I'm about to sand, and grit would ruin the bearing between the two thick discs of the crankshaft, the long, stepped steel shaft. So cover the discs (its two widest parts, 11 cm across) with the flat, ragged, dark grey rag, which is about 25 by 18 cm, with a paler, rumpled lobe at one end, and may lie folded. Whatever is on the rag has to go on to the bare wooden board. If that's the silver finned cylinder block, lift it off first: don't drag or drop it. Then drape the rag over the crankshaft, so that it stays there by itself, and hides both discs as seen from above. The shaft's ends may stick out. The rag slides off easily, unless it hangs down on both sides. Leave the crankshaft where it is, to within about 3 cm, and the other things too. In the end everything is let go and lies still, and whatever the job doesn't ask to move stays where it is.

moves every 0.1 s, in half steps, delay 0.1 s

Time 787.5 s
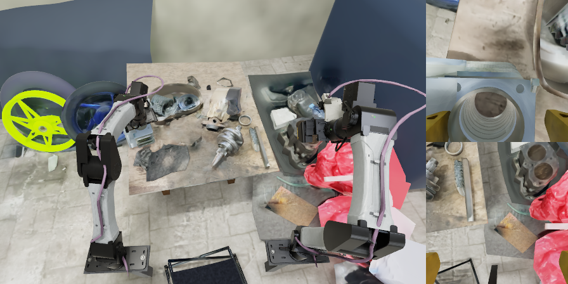C555 R585648359497586551600501503094 L425704414484591539590498543073

L498502486494500500500
L498500494
hold
hold
hold
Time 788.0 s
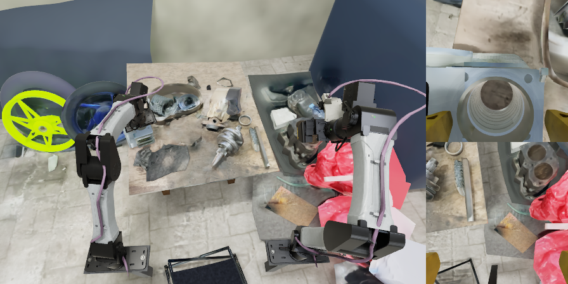C555 R585648359497586551600501503094 L425704411483592536590500543073

R473510506500498500500 L505476494
R443518513500496500500 L507454489
R449518512 L506454492
R448516514502500499491 L506432492508502500500
R448514516504504499491 L501410497516504499500
R431520519504500499494 L501390497520506498500
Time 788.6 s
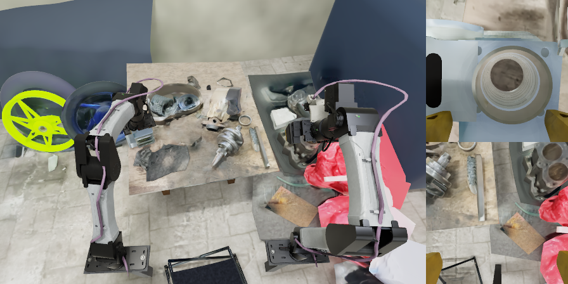C555 R575652361494587549600501509088 L424703405482595527590505543073

R447516517 L502398508523506499500
R452516519504504499494 L494408500523512499508
R446520523504506499494 L482418491523516499508
R429528528501502497500 L475420479523520499500
R446526523 L475428493523518501500
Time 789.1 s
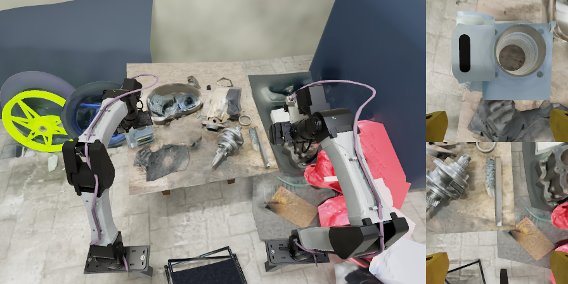C555 R560655363492587549599501514080 L423691397484595528592504539081

R449524526502504499494 L476428497525520501505
R445524525502504499494 L477432494525522501505
R430526526 L474432483523524501500
R444524522502502499500 L477434499525520501500
R447522525502504499494 L477428499528522502506
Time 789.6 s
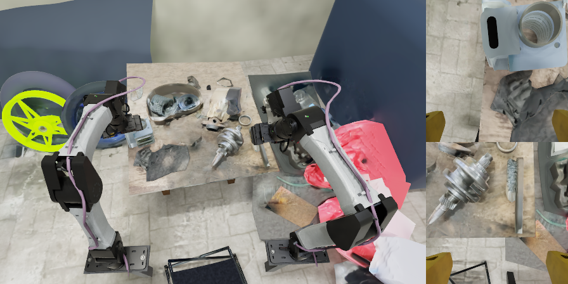C555 R546661367490587547598502518074 L417683387488594531595502530085

R443520526504502499494 L477432493525524501506
R429526528 L473432481523526501500
R441516525 L477436494524522503500
R441510527506502500494 L483440499524520503500
R439502532509502501494 L486448502522520504500
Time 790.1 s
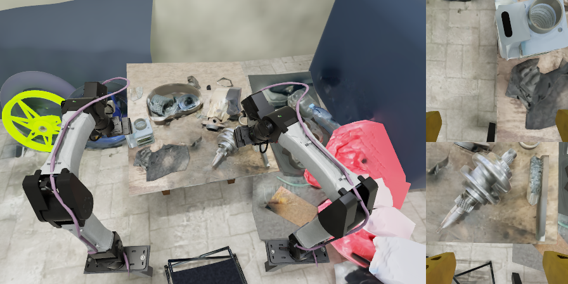C555 R534668369490589545598501521067 L412675380492593536598500521090

R423506534509498501500 L485452498520518502500
R437506528506500500500 L485454507520514502500
R439510527506500500494 L493458517521512502500
R437508528506500500494 L498464526521510502500
R422510531507498502500 L499468530520508504500
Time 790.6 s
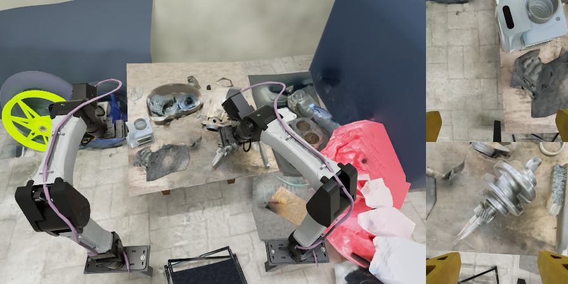C555 R521672373489589545597501524059 L409672375495593537599500515090

R437508526506500500500 L497468530520506504500
R438512523506500500494 L495468531520504504500
R437512526506500500494 L495468531522504504500
R422514531506498500500 L495468531522502504500
R437512526 L496472528520502502500
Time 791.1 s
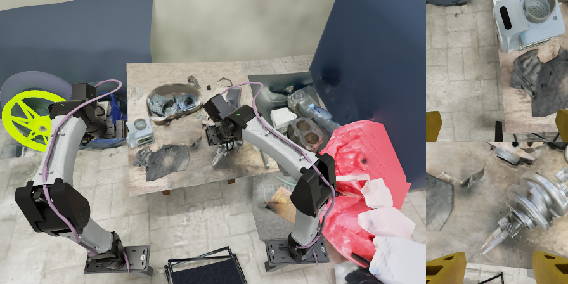C555 R507676376486588545596501528052 L410671376495592538599500512090

R440520523504500499495 L496482522513500502500
R441524520504500499495 L498492515506500500500
R429528526 L499496509
R443526520 L499498504
R448538516502500499500
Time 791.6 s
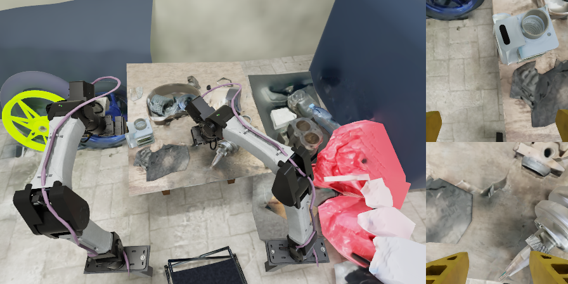C555 R493682380485588545595501531048 L409668378495589545599500512091

R455548516
R446556521504502499500
R453546519 L501504502
R457552516504502499500 L500506500
R467552514 L500508500
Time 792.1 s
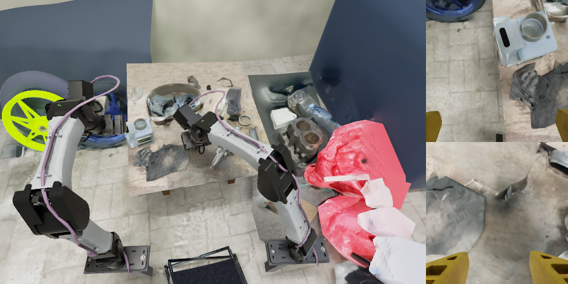C555 R485693382485589543595500532048 L409667379495589546599500512091

R467552516504502501500 L500508500
R471556513 L500508500
R480548508 L499506498
R483544505
R487540504
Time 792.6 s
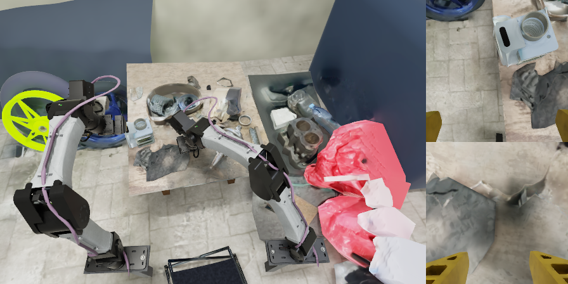C555 R479701383484589543595501532048 L409668379495589545599500512091

R489540504499504496500
R492542502498504494500
R494540502498502494500
R492530502
R490524503
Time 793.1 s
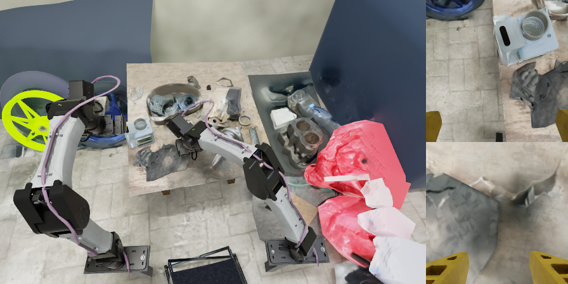C555 R478706384485589542595501532048 L409668379495589545599500512091

R489526504
R492528500
R496526499
R499522498
R499518498
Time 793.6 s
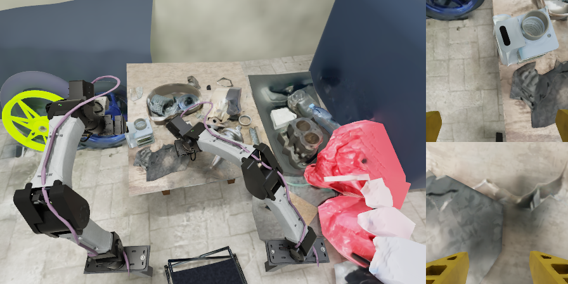C555 R477708384484589543595502532048 L409668379495589545599500512091

R499518498
R501518497
R501516497
R502512499
R503506501
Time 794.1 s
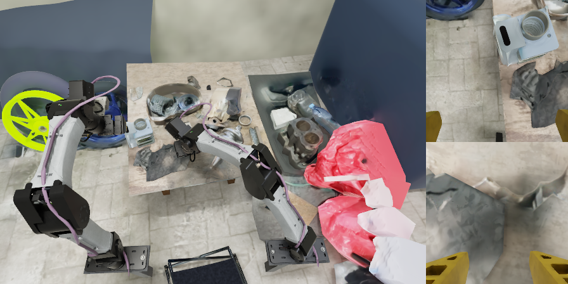C555 R476709384485589543595501532048 L409668379495589545599500512091

hold
hold
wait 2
R497522505
R493546511
R491562513
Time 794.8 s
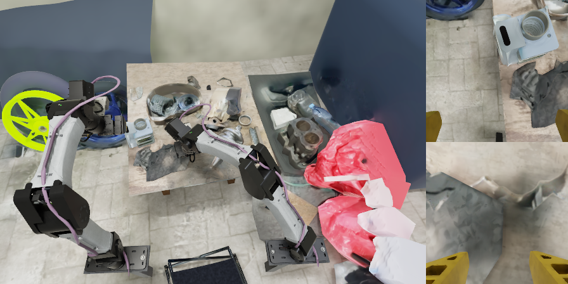C555 R476711384486589543595500531048 L409668379495589545599500512091

R495570512
R499558509
R499542509
R497528509
R498526507
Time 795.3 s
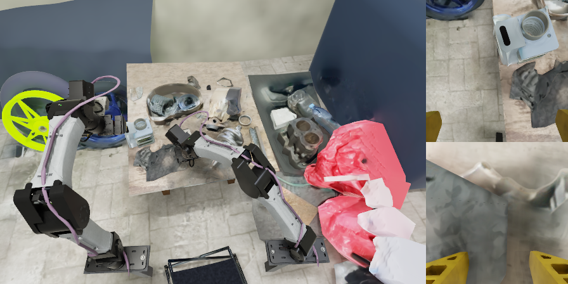C555 R475721385486589543595499531048 L409668379495589545599500512091

R503526503500498500460
R506526500497498499460
R511528495494498495472
R510528491492498496491
R510526491492498496492
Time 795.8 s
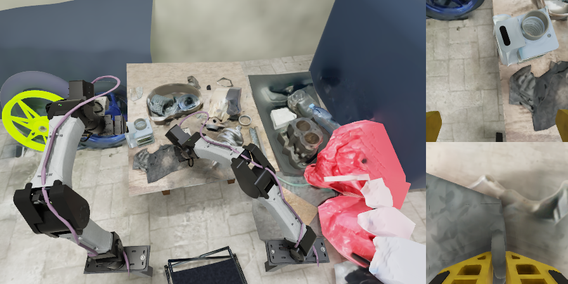C555 R474721387484587546595501531008 L409668379495589545599500512091

R510526491492498496492
R509526489492498496492
R505498488492496500492
R502470487490496503492
R500428487490498509492
R496386489488498516492
R499346490491500524492
R494352495497502524492
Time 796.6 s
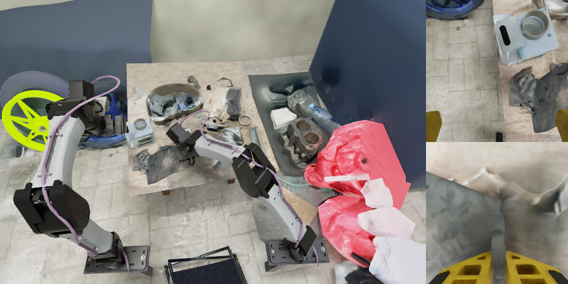C555 R475720385483590540595503532008 L409668379495589545599500512091

R495322504503506530492
R492344509506504527492
R502326512508510531492
R504352511508510527492
R513330515508514533492
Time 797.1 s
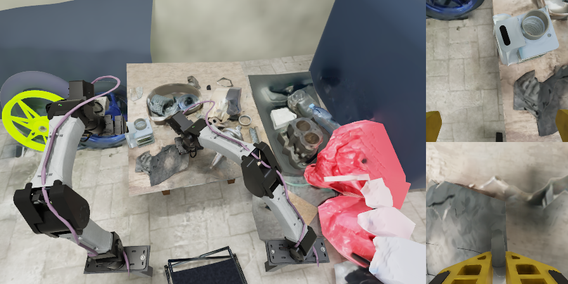C555 R475707384477591535595512529008 L409668379495589545599500512091

R509348514511512530492
R519326515511516536492
R513344515514514531492
R521324514511518536492
R515344514514514531492
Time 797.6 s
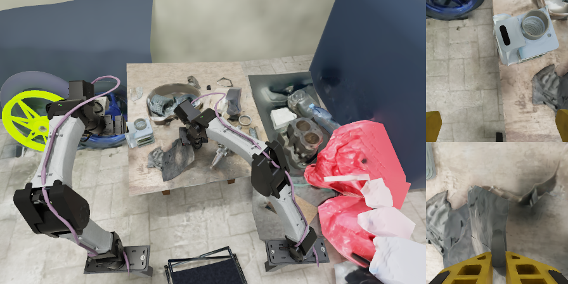C555 R479695386472590534595522522008 L409668379495589545599500512091

R525326513512518538492
R519348509514514531492
R528326510514518538492
R519344507514514533492
R523338507514516533492
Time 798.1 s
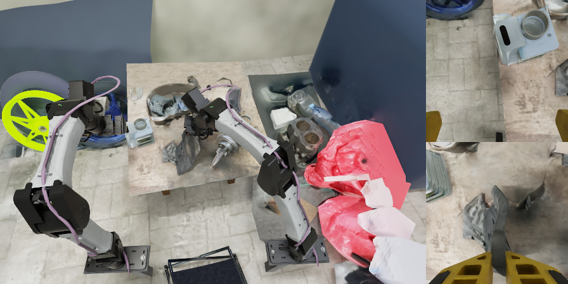C555 R483682388466587536594532512008 L409668379495589545599500512091

R516360504515510529492
R520354502514512531492
R516372499514510525492
R512378498515508522492
R508388498517504520492
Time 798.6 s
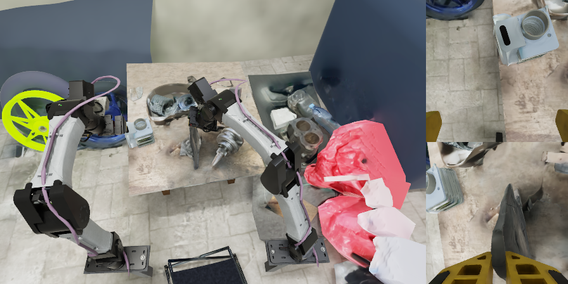C555 R485674390462585538592539505008 L409668379495589545599500512091

R505400496516502518492
R506404498518502517492
R506404498518502517492
R504408501518502517492
R503422501515502514492
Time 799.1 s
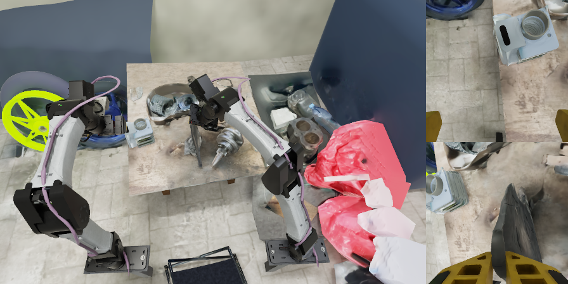C555 R486668389460583539591541505008 L409668379495589545599500512091

R501452504511502509492
R497490505
R497516505
R497524503
R497524503
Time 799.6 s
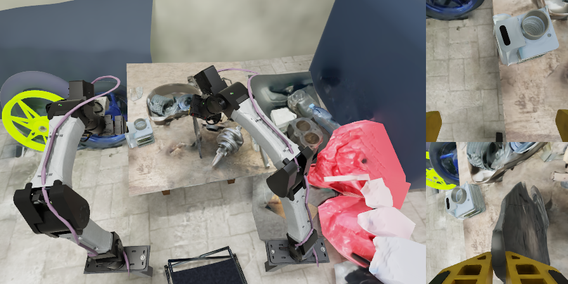C555 R486657389455577546588547507008 L409668379495589545599500512091

R497522503
R497516503
R497512503
R497512503
R496512501
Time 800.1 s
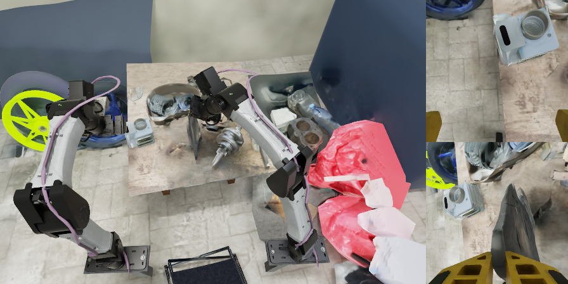C555 R486658389455577545588547507008 L409668379495589545599500512091

R498512501
R498512501
R498510501
R498506501
hold
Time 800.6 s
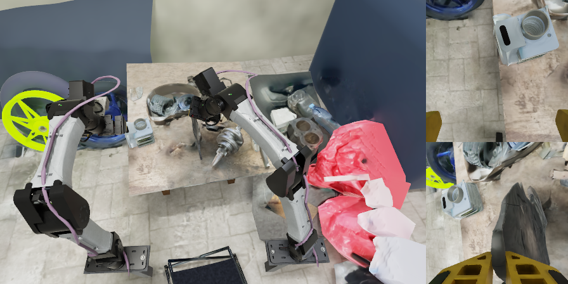C555 R486660389456578545588546507008 L409668379495589545599500512091

hold
R502496499
R502494499
R502496499
R501496497
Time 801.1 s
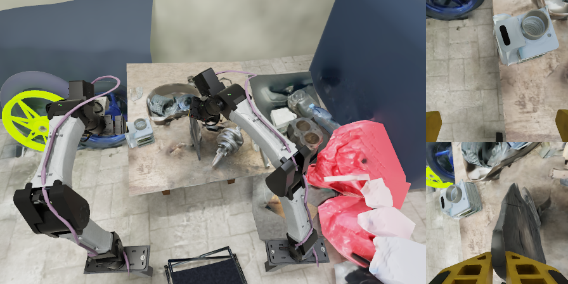C555 R486661389456578544588546507008 L409668379495589545599500512091

R502496499
R502496499
R502496499
R499496498
R499496498
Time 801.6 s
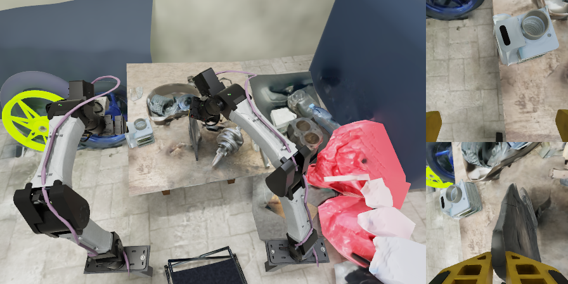C555 R486661389456578544588546507008 L409668379495589545599500512091

R501496497
R502496499
hold
R502496499
hold
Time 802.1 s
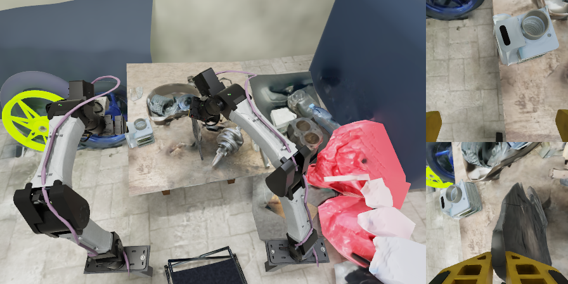C555 R486661389456578544588546507008 L409668379495589545599500512091

hold
hold
hold
hold
hold
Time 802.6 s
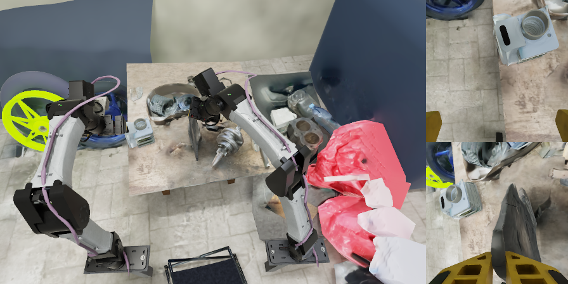C555 R486661389456578544588546507008 L409668379495589545599500512091

hold
hold
hold
hold
hold
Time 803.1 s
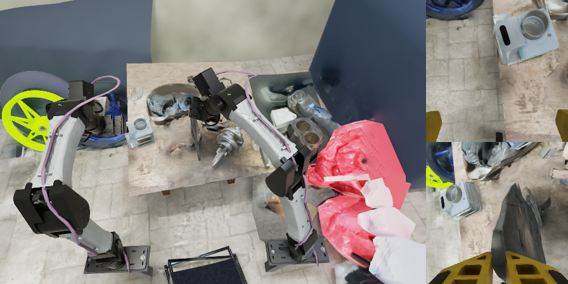C555 R486661389456578544588546507008 L409668379495589545599500512091

hold
hold
hold
hold
hold
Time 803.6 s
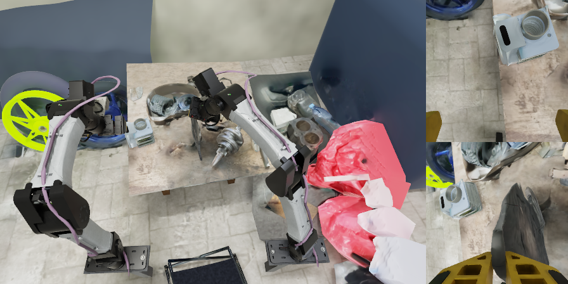C555 R486661389456578544589546507008 L409668379495589545599500512091

hold
hold
hold
hold
hold
hold
